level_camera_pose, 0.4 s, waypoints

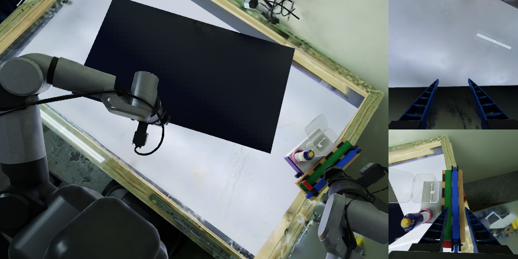R 494 801 15, 42 84 35, 64 0 -76, 39. L -119 908 225, -1 100 0, -96 -1 28, 70. Camera 927, 4 98 20, 100 -4 0
R623700254542584535564500424039 L470727306499600500404499528070

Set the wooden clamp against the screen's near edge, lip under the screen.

R623701254541584535565500424040 L469727305500600500404500529070
